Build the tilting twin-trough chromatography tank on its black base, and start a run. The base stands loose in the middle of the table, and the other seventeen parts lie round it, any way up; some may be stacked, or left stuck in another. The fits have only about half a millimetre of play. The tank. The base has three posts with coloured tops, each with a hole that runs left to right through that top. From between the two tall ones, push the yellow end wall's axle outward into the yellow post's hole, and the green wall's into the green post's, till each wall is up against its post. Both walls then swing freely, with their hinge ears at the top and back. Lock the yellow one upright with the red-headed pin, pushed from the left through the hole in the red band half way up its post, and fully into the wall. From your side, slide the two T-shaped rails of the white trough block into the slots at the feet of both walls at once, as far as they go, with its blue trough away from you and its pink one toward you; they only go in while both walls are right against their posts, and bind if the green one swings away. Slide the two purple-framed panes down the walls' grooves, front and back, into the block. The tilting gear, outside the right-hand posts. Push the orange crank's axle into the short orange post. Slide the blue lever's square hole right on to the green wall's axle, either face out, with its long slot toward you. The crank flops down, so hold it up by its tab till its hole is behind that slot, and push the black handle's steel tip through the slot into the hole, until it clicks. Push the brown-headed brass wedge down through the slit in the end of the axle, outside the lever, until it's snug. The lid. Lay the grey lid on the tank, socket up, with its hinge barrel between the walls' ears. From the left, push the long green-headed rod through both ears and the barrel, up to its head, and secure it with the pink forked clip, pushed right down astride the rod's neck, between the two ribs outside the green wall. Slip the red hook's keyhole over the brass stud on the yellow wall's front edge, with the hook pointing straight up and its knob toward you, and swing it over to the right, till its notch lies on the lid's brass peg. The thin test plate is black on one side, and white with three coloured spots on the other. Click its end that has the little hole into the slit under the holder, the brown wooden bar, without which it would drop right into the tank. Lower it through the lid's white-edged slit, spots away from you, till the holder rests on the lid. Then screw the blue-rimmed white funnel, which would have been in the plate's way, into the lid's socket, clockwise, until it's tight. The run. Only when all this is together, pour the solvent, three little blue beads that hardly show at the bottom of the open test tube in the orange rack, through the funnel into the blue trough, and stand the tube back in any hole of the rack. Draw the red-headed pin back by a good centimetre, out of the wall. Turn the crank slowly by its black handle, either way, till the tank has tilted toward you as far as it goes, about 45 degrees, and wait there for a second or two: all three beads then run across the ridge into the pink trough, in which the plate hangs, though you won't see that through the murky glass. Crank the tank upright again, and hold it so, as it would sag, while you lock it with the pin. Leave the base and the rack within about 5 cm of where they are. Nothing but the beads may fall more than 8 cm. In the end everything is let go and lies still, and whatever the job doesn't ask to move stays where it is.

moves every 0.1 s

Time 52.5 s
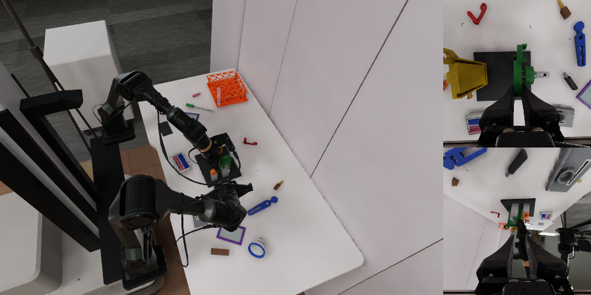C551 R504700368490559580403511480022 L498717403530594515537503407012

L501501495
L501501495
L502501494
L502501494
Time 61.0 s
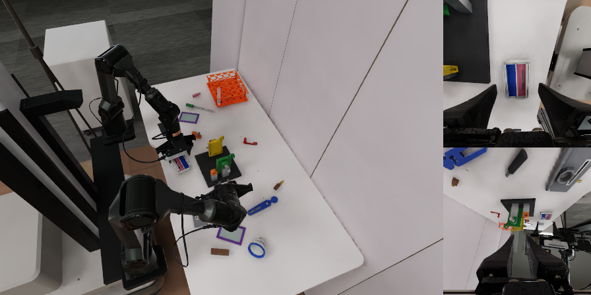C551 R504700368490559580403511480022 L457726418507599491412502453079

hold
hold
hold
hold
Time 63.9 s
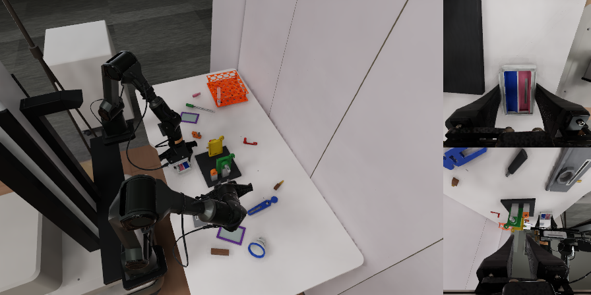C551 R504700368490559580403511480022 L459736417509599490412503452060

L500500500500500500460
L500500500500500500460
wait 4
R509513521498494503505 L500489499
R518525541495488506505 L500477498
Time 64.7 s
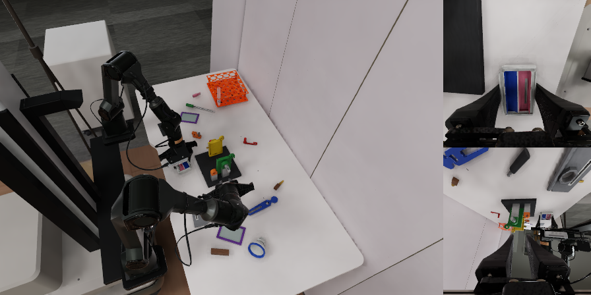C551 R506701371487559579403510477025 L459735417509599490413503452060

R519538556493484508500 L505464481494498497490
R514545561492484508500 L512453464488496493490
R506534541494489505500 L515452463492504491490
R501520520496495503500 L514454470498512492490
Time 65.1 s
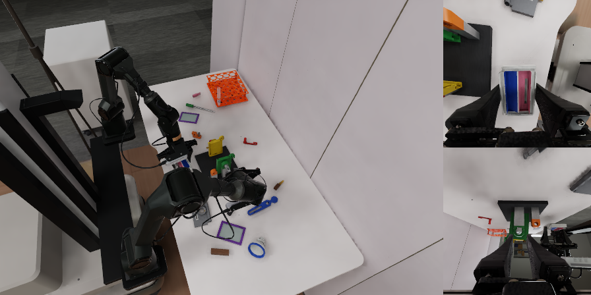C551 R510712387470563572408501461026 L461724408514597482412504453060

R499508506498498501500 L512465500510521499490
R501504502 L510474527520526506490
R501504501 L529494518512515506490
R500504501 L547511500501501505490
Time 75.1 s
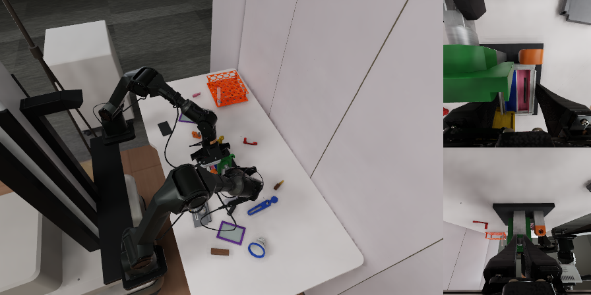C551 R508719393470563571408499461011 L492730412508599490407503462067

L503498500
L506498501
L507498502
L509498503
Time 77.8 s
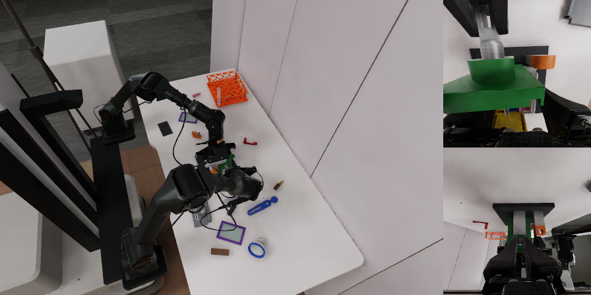C551 R508719393470563571408499461011 L496729412502599489406498465067

L504500502
L507500503500499498500
L505501503
L504503503
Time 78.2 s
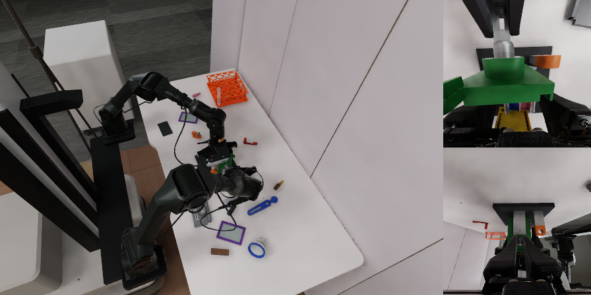C551 R508719393470563571408499461011 L498728413504599490407500464067

L506503503500499499500
L506503503
L505503503500499499500
L506503502500499498500
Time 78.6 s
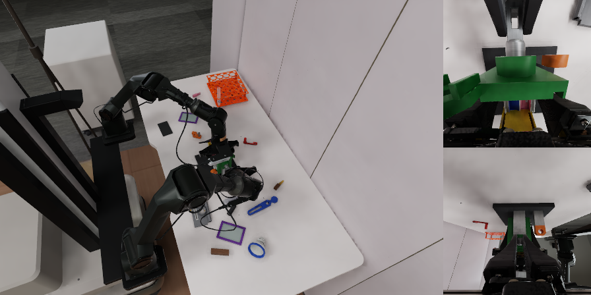C551 R508719393470563571408499461011 L500728414506599490407502463067

L505503502
L506503502
L507503502500499498500
L505504502
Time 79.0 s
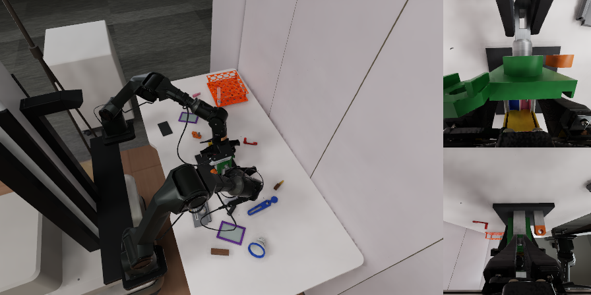C551 R508719393470563571408499461011 L502728414507599490407503463067

L505503502
L505503501
L505504501
L505503501
L505503501
L505503501
L505503501
L504502501
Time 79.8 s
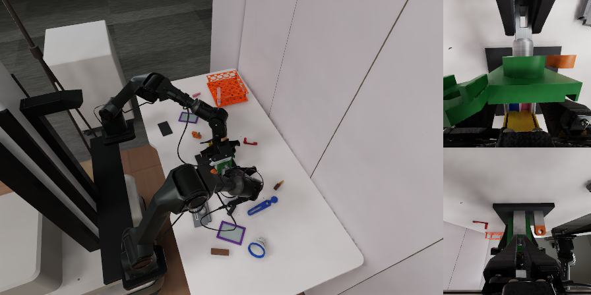C551 R508719393470563571408499461011 L502729414507599490407503463067

L504500501
L504500501
L504500501
R500500500500500500514 L504500501499499498508
R500500500500500500508 L504500501499499498508
R500500500500500500505 L502500501
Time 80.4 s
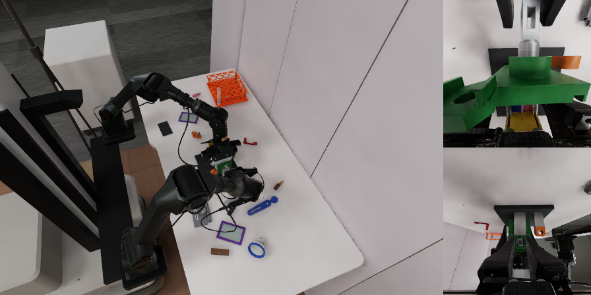C551 R509719392470564571408499462020 L503729414509599489407504462075

R497499504
R496499505
R497499504
R498499503
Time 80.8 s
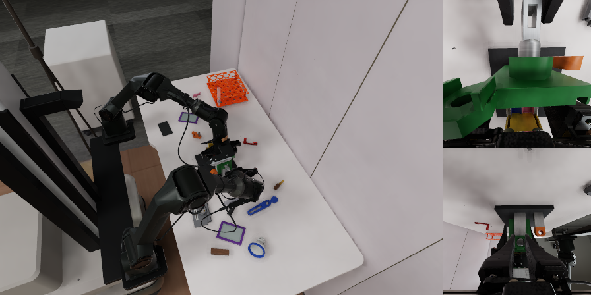C551 R509719392470564571408499462019 L503730414509599489408504462075

R500495499 L497496500
R502491494 L495493499
R503489491 L495487500
R503489490 L495483501
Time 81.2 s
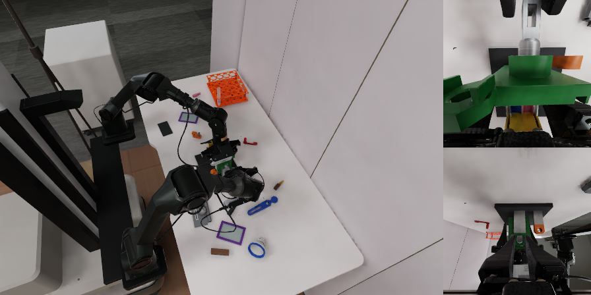C551 R509717391470564571408499462019 L503729414510599489408505462075

R503491490 L495480501
R503492491 L494479501
R503492492 L494480501
R503493493 L495480500
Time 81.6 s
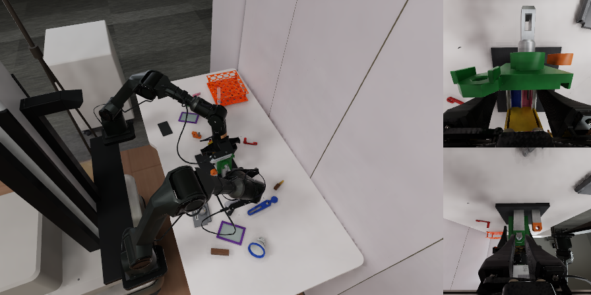C551 R510715389470564571408499462019 L502726415510599489408505462075

R503493493 L495481500
R504493494 L495481500
R503494495 L495484499
R503495496 L491490496501501504500
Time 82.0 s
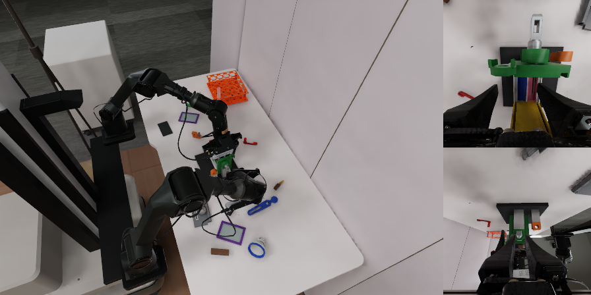C551 R510714388470564571408499462019 L505722417514598489408508461075

R502496497 L489494495501502504500
R502497498 L488495494501502505500
R502497498 L487497494501502505500
R502497498 L487497494500502505500
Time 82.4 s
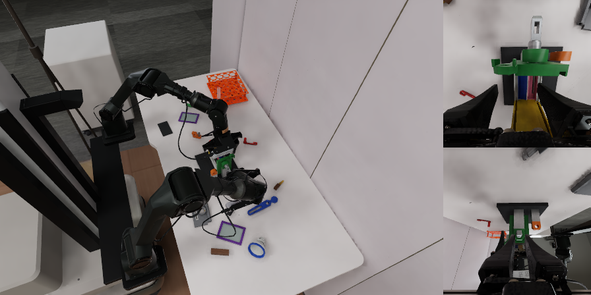C551 R511714387470564571408499461019 L504721417512599490408507461075

R501498498 L489498494500501504500
L492497495
L496497496
L498498498
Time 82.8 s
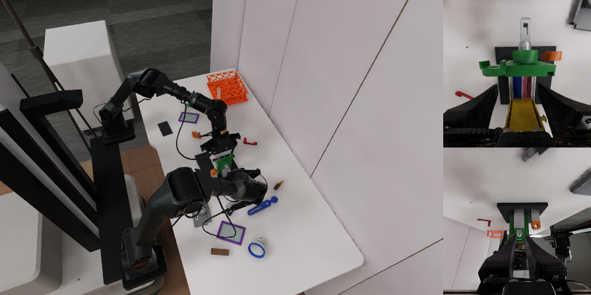C551 R511714387470563571408499461019 L502721416510599490408505462075

hold
hold
hold
hold
hold
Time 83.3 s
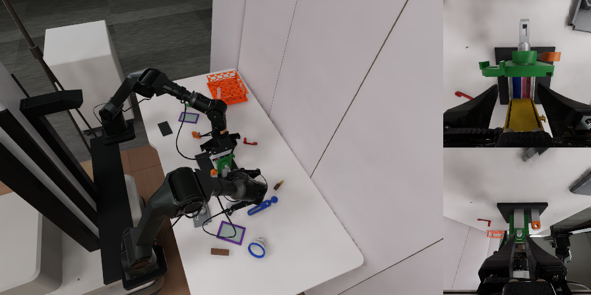C551 R511714387470563571408499461019 L502720416510599490408505462075

R498513481491493492540
R497526462483485484540
R498535444477479477540
R501538436475476475537
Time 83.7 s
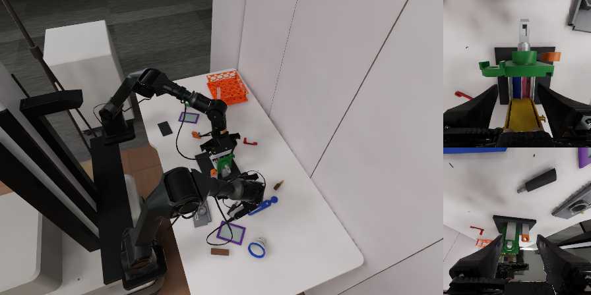C551 R510719375470579554416506446072 L502720416510599490408505462075

R506533433476474475524
R510528433476472475509
R514522434477470475500
R517517435477469476500
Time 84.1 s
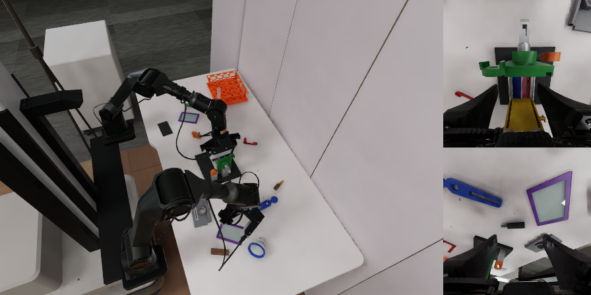C551 R513726354481595524439508421088 L502720416510599490408505462075

R520510438478467477500
R522506441478467478500
R517503462485477485500
R511502481492487491500
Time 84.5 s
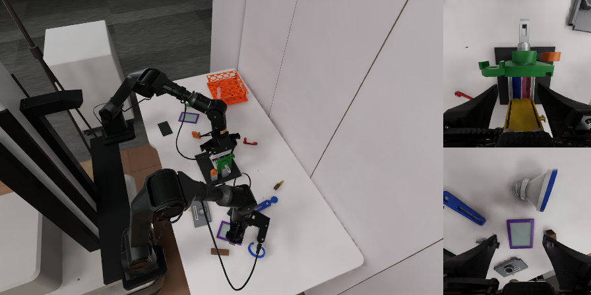C551 R519727338496600500467498406088 L502721416509599490408505462075

R505502495498495496500
R502503499500498498500
R502503500
R502502500
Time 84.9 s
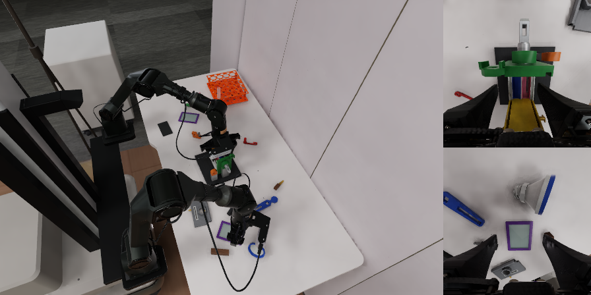C551 R520727337497600499469498405088 L502721416509599490408505462075

R502502500
hold
hold
hold
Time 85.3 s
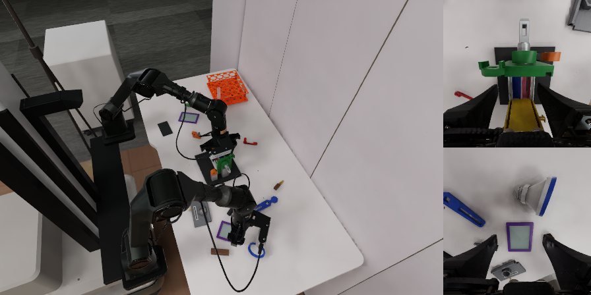C551 R520727338499600499470499405088 L502721416509599490408505462075

hold
hold
R499509500
R500516500
R500520499
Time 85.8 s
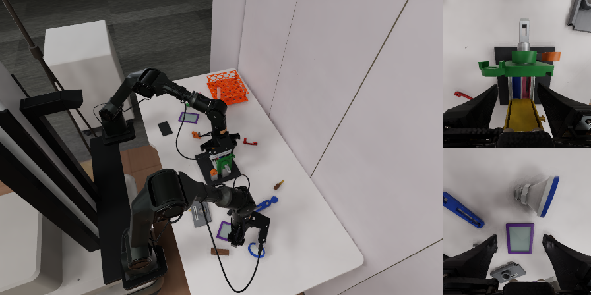C551 R520728338499600499470499405088 L502721416509599490408505462075

R500519499
R500516499
R500511500
R499510500
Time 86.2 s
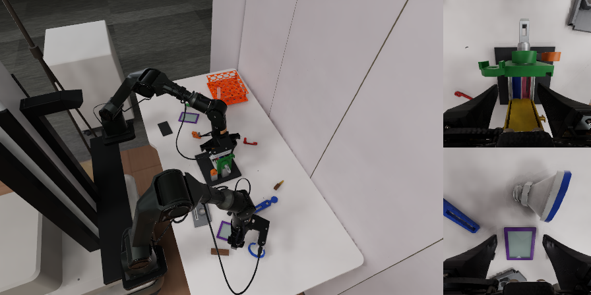C551 R520733337499600499469499405088 L502721416509599490408505462075

R499510500
R499511500
R499512500
R499510500
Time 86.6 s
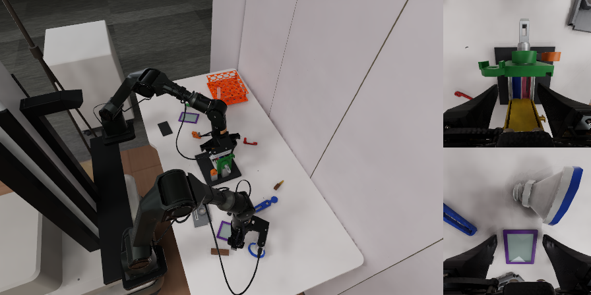C551 R521736337499600499470499405088 L502721416509599490408505462075

R498507500
R498505500
R499504500
R499503500
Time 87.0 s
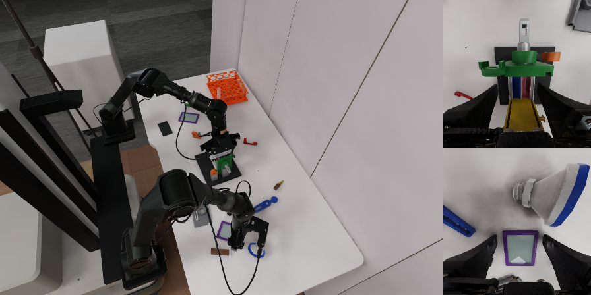C551 R520737337499600499470499405088 L502721416509599490408505462075

R499503500
R499503500
R499502500
hold
R500501501500500500460
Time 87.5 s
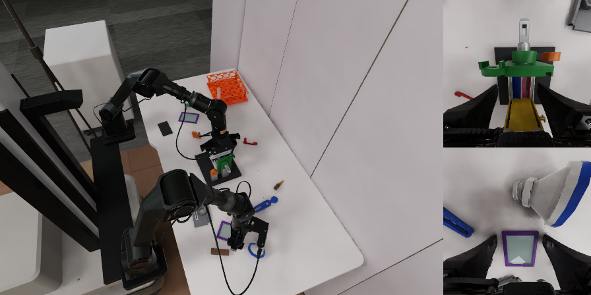C551 R520737337499600499470499405081 L502721416509599490408505462075

R500501501500500500460
R499501500500500501460
R499501500500500501460
R499501500500500501460
